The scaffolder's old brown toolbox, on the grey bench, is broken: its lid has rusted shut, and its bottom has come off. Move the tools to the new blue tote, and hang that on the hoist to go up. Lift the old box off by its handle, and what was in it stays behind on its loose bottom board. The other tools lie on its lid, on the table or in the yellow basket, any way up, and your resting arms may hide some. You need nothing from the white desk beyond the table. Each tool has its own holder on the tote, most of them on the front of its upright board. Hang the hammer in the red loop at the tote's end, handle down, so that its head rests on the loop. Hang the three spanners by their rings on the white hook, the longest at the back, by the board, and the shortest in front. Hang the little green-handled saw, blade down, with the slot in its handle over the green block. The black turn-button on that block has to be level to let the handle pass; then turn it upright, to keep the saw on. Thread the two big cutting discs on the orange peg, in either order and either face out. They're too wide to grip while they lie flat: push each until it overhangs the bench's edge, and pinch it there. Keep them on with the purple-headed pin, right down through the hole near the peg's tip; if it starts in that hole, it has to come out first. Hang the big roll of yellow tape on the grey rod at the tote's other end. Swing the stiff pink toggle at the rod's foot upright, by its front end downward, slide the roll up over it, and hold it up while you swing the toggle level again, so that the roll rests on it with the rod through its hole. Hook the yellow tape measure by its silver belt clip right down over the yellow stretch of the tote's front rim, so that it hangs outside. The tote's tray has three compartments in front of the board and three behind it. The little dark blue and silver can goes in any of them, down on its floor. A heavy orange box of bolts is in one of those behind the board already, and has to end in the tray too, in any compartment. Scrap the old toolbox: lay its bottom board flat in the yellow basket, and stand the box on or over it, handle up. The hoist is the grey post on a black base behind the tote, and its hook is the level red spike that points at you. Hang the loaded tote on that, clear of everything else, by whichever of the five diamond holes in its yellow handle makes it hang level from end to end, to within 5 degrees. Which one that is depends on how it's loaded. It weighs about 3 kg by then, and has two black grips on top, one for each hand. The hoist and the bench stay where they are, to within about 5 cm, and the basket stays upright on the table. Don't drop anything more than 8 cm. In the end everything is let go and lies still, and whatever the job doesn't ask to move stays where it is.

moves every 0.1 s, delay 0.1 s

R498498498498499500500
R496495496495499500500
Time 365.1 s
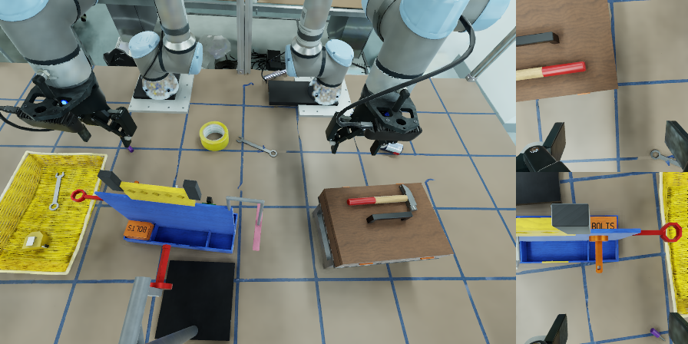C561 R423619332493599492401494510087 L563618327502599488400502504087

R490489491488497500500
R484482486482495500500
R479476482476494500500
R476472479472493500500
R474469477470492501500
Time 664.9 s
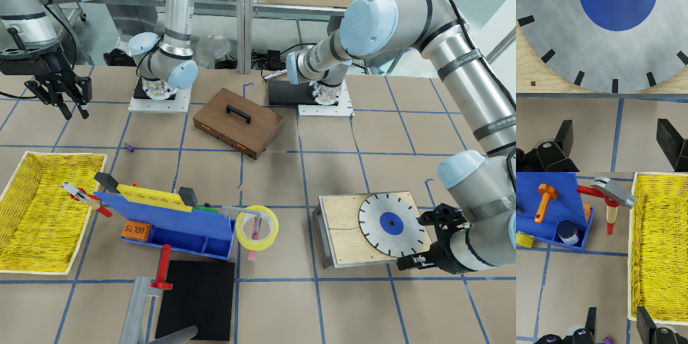C561 R391627358503594466400500491039 L611663273500600500600500510076

hold
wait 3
L500503500
L500505500
L500511500
L500516500
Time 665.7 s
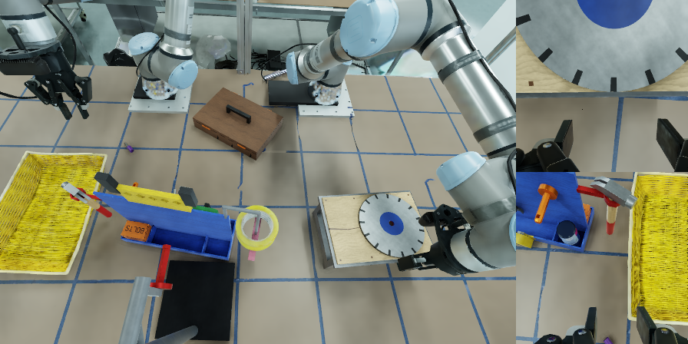C561 R391627358503594466400500491039 L611664272500600500600500508076

L500520501
L501522501
L501523501
L501524502
L501521501
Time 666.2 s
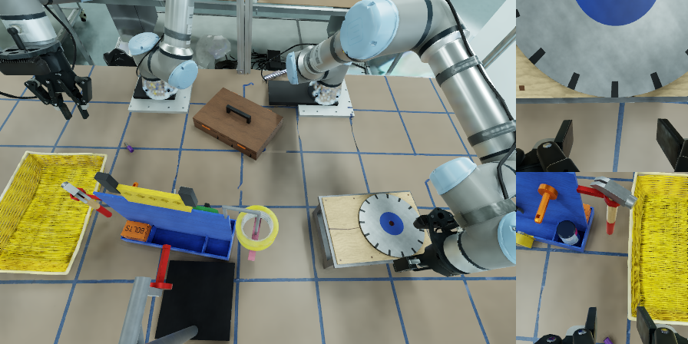C561 R391627358503594466400500491039 L611669272500600500600500508076

L500517501
L500512504
L500508506
L499505510
L499502514
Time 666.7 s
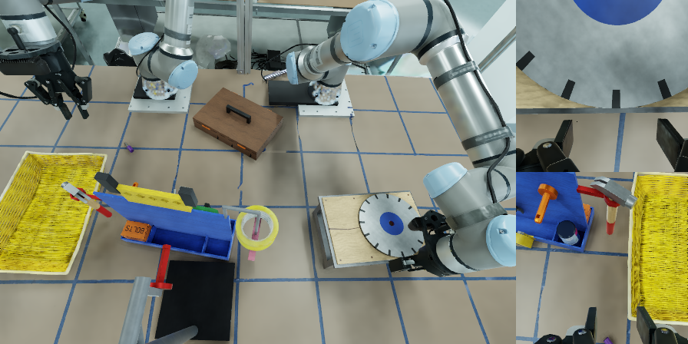C561 R391627358503594466400500491039 L611674273500600500600500508076

L499499516
L498498518
L499499515
L499499515
L499499514
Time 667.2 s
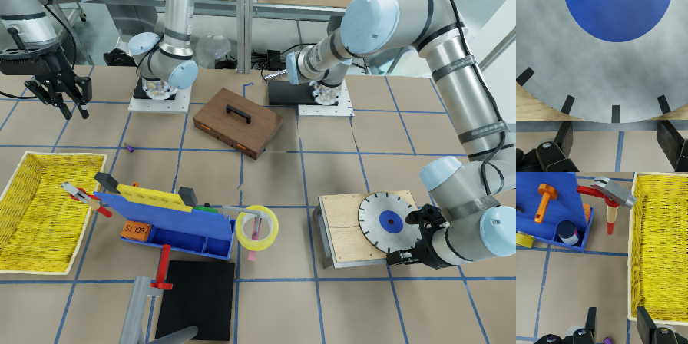C561 R391627358503594466400500491039 L611675277500600500600500508076

L499499513
L499499513
L499499512
L499499512
L499499511
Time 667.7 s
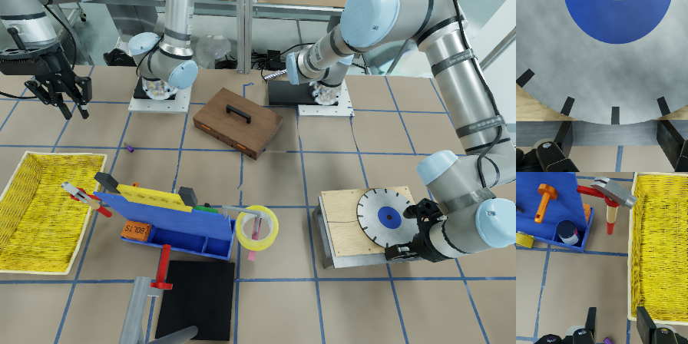C561 R391627358503594466400500491039 L611675281500600500600500508076

L499499508
L499499508
L499499507
L499499507
L499499507
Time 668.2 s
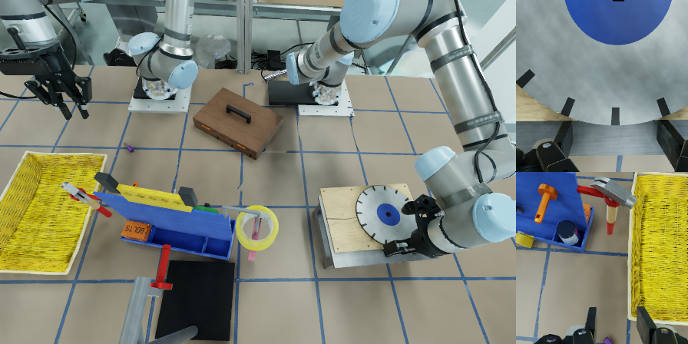C561 R391627358503594466400500491039 L610675283500600500600500508076

L500499507
L500499505
L500499504
L500499503
L500499502
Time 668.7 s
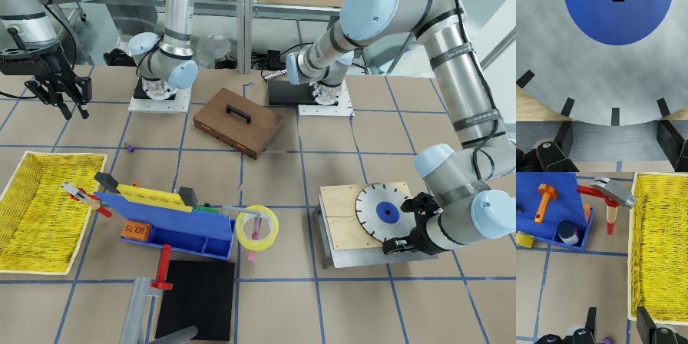C561 R391627358503594466400500491039 L610675285500600500600500508076

L500494500
L500489498
L500489498
L500490498
L500493499
L500495499
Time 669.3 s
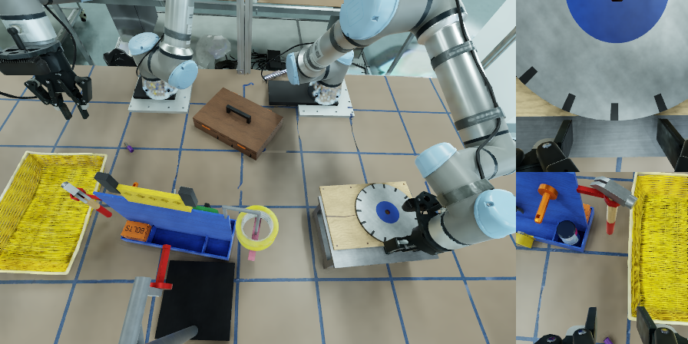C561 R391627358503594466400500491039 L610673285500600500600500508076

L500496500
L500497500
L500497500
L500497500
L500497500
L500497500
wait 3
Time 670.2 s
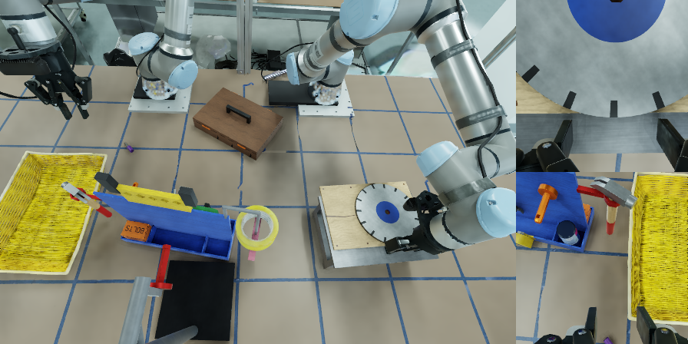C561 R391627358503594466400500491039 L610672284500600500600500508076

L499501505
L499502510
L499503510
L499504509
L500504506
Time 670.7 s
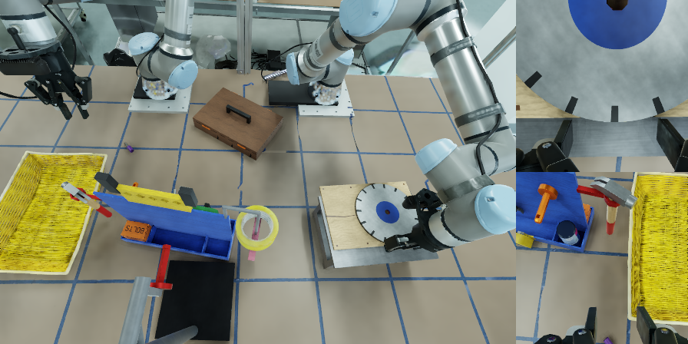C561 R391627358503594466400500491039 L610672286500600500600500508076

L500504504
L500504502
L500505501
L500504504
L500504507
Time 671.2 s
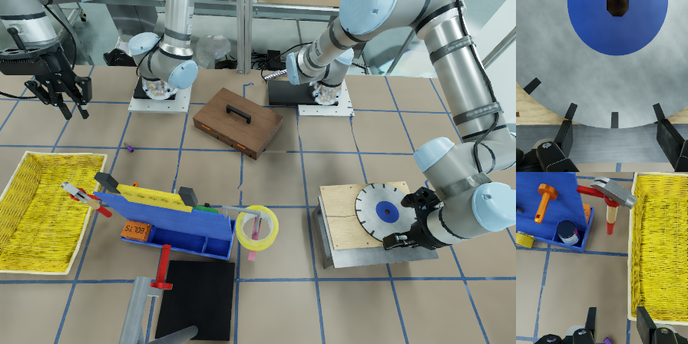C561 R391627358503594466400500491039 L610672287500600500600500509076

L500504511
L499504514
L499503516
L499503517
L499503518
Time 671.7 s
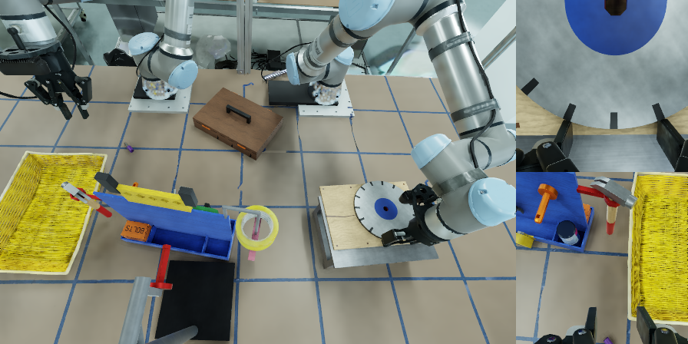C561 R391627358503594466400500491039 L610673290500600500600500509076

L499504518
L499504517
L499505516
L499504512
L499504509
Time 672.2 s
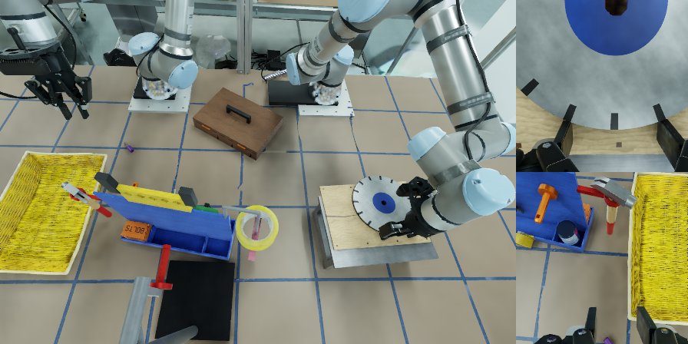C561 R391627358503594466400500491039 L609673295500600499600500508076

L499504506
L500503503
L500497500
L500492498
L500469498
